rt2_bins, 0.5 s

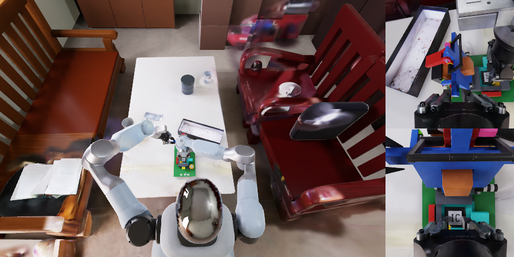R 493 56 45, 10 2 -100, -2 -100 -2, 25. L 577 118 154, 14 -50 -85, -98 2 -17, 21. Camera -90 32 1383, 53 -3 -85, -3 -100 2

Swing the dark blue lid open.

0 128 128 133 128 127 128 255 128 128 128 128 128 128 206
